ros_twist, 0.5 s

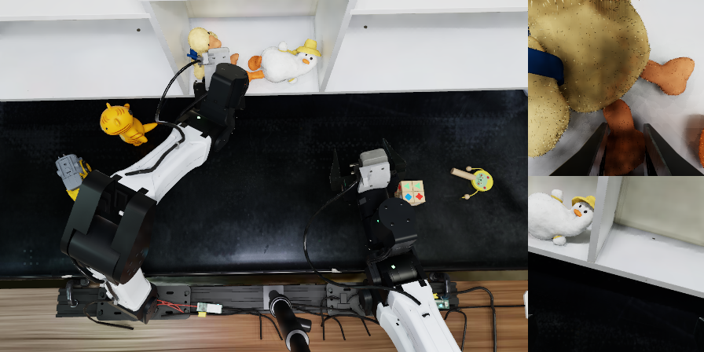R 290 -205 168, 98 10 -19, 14 -97 21, 92. L 483 80 109, 81 6 -58, 7 -100 0, 21. Camera 58 -2 880, 25 -2 -97, -2 -100 1

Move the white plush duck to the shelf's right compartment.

right_twist: {linear: {x: 0.121, y: 0.105, z: 0.004}, angular: {x: -0.90, y: 0.41, z: 0.47}}
right_gripper: {position: 0.092}
left_twist: {linear: {x: -0.074, y: -0.015, z: 0.095}, angular: {x: 0.00, y: 0.01, z: 0.00}}
left_gripper: {position: 0.000}
